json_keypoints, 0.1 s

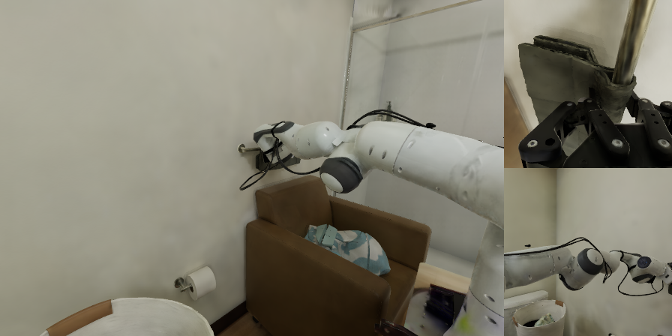R 876 -443 269, 85 -44 -30, 33 -1 94, 41. Camera 131 530 458, 64 -73 -24, -75 -66 1
{"arm": {"points": [774.7, -390.8, 305.4, 866.4, -443.1, 240.8, 886.3, -443.7, 298.0]}}

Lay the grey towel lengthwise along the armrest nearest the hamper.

{"arm": {"points": [772.6, -390.6, 316.0, 853.3, -441.5, 237.2, 881.1, -444.7, 290.9]}}
